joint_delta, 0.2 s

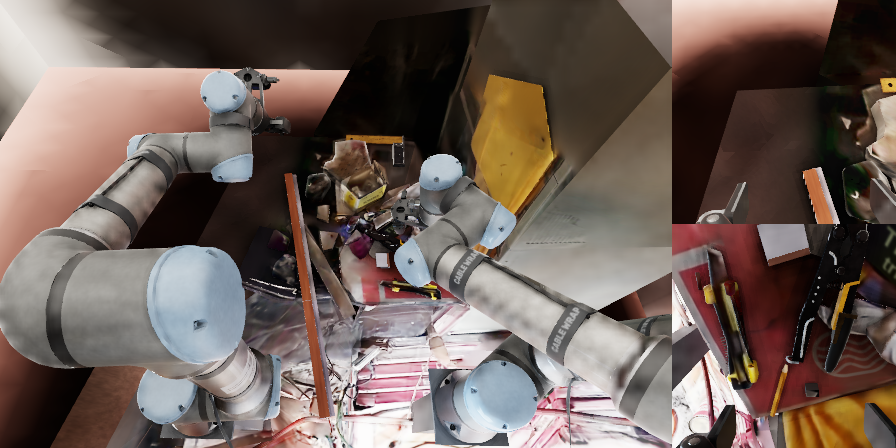R joints -52 -77 -132 -69 84 -39, 347 -245 112, -4 -17 -98, 97 -22 0, 88. L joints -86 -94 -111 -34 85 5, 618 194 251, 53 -5 -85, -5 -100 3, 87. Camera -84 -8 960, 51 1 -86, 2 -100 0

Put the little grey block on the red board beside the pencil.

done
